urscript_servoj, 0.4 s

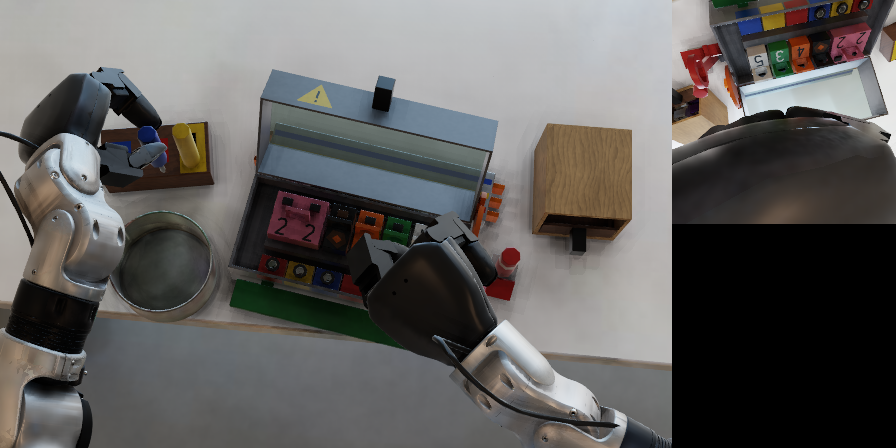R joints -25 -47 47 -33 -85 9 16, 289 -33 171, 58 6 -81, 25 94 24, 0, tips -28 81 129, -25 84 122, -56 38 53. L joints -45 44 -20 12 9 52 -25, 388 202 148, 18 -71 -69, 95 31 -8, 15, tips 28 72 126, 28 94 123, 58 42 50. Camera 44 21 1020, 30 2 -95, 5 -100 0
servoj([-0.4445, -0.8183, 0.8232, -0.5826, -1.4922, 0.1652, 0.2714]) # right
rq_move(255) # right
set_thumb([-0.028, 0.081, 0.129]) # right
set_index([-0.025, 0.084, 0.122]) # right
set_middle([-0.056, 0.038, 0.053]) # right
servoj([-0.7844, 0.7659, -0.3435, 0.2137, 0.1635, 0.9006, -0.4400]) # left
rq_move(216) # left
set_thumb([0.028, 0.072, 0.126]) # left
set_index([0.028, 0.094, 0.123]) # left
set_middle([0.058, 0.042, 0.050]) # left

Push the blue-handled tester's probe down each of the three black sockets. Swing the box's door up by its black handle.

servoj([-0.8658, 0.7216, -0.3037, 0.4603, 0.1864, 0.8770, -0.3487]) # left
rq_move(255) # left
set_index([0.029, 0.094, 0.123]) # left
